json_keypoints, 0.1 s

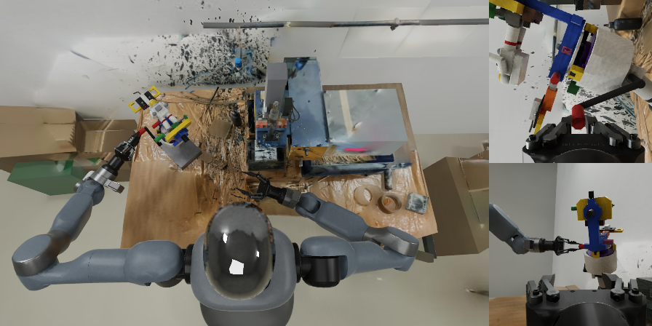R 325 13 194, 33 94 12, 94 -34 6, 71. L 515 436 250, 85 -52 1, 1 0 -100, 20. Camera -16 -15 1283, 36 1 -93, -1 -100 -1
{"right": {"points": [285.2, -99.6, 180.5, 282.9, 28.1, 191.7, 367.8, -2.9, 196.9]}, "left": {"points": [413.1, 499.0, 248.8, 515.5, 436.1, 229.6, 515.2, 436.1, 269.6]}}

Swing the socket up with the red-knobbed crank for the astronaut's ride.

{"right": {"points": [285.3, -99.8, 180.4, 282.8, 28.1, 191.7, 368.1, -3.2, 196.9]}, "left": {"points": [418.7, 505.4, 244.2, 521.1, 442.6, 232.9, 521.0, 442.6, 256.4]}}
